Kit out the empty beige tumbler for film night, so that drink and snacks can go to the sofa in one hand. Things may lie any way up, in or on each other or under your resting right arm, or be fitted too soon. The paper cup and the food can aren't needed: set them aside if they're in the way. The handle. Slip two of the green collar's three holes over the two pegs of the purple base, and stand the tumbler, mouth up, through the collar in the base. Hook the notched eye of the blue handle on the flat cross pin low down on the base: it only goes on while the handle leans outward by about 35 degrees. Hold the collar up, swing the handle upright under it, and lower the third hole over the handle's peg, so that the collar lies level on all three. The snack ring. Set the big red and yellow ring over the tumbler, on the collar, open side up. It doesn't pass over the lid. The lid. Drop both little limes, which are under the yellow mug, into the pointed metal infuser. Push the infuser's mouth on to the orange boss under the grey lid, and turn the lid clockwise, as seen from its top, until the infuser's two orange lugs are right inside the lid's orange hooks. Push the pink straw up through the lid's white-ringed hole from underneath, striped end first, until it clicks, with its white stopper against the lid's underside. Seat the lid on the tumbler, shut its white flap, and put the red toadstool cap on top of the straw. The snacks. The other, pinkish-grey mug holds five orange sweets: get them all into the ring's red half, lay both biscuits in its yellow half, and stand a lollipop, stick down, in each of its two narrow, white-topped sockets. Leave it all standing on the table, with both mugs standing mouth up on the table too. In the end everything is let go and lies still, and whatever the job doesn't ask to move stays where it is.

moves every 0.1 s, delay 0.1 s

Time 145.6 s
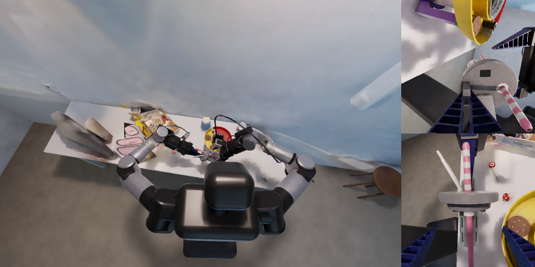C566 R515763329428568490514528595102e617706297 L496769331585546474551415513010e409712298

R542483515508512499500 L505482511497493504491
R548498519513520499500 L510463522494487509491
R551507516514522499500 L514451527496487511491
R550507517514523499500 L515453525496487511491
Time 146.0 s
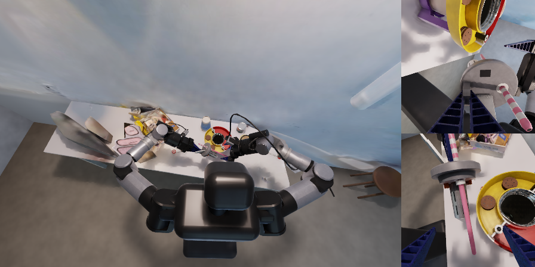C566 R533758336429569514533515593102e628696284 L498759337583552482555421526010e408705299

R551508516514523499500e517471455 L514453525496487511491
R551508516514523499500e511476461 L514453525496487511491
R551508515513522499500 L515454526496485513491
R553507515514521500500 L515455526496484514491
